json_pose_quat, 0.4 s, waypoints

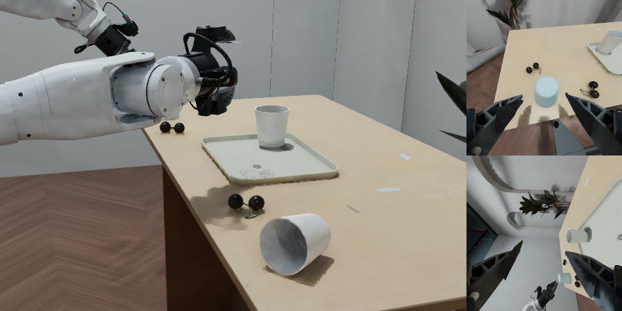R 518 -83 216, 70 71 0, 0 0 -100, 80. L 422 441 108, 70 -12 -71, -16 -99 1, 79. Camera 226 -1165 387, 25 92 -30, 97 -26 0
{"right": {"position": [0.518, -0.083, 0.216], "rotation": [0.654, -0.654, 0.268, -0.271], "gripper": 0.080}, "left": {"position": [0.422, 0.441, 0.108], "rotation": [0.033, 0.922, -0.073, 0.380], "gripper": 0.079}}

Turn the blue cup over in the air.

{"left": {"position": [0.461, 0.429, 0.068], "rotation": [0.033, 0.921, -0.073, 0.381], "gripper": 0.080}}
